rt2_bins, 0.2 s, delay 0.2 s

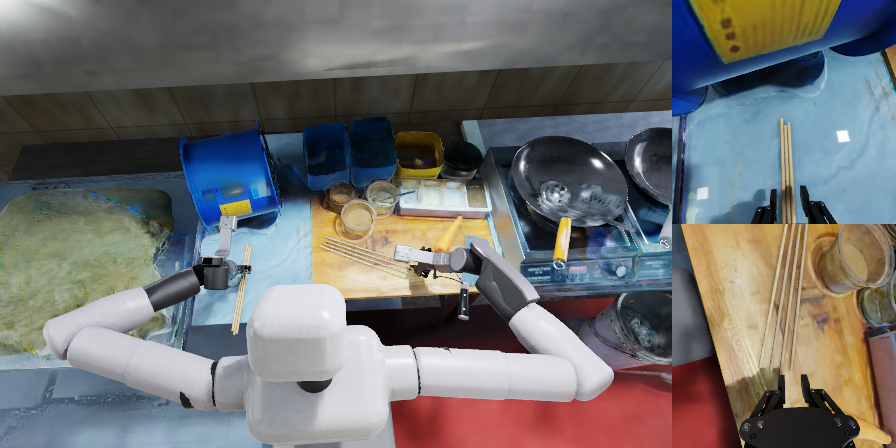R 363 -290 71, 40 32 -86, 91 -26 33, 19. L 391 247 35, 42 -4 -91, -9 -100 0, 29. Camera -137 -46 1193, 50 -1 -87, -5 -100 -2

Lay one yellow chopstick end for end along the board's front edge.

0 128 128 128 129 130 126 191 128 128 128 128 128 128 151
